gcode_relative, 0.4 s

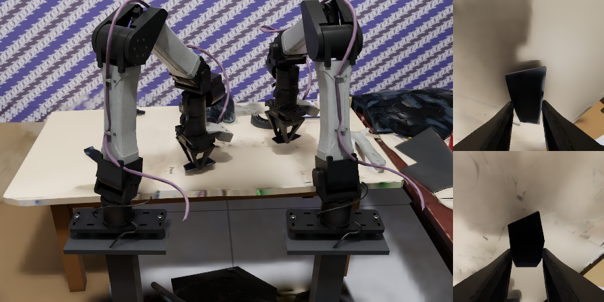R 328 -152 58, -1 0 -100, -87 -49 1, 37. L 245 80 27, 2 0 -100, -86 -50 -2, 35. Camera -800 3 677, 86 0 -51, 0 -100 0

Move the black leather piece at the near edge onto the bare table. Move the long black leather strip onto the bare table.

T1 G91 G1 X0.0 Y0.0 Z0.0 A0.0 B0.0 C0.0 S31.9
T2 G91 G1 X0.2 Y0.0 Z-8.4 A0.8 B1.5 C0.2 S28.7
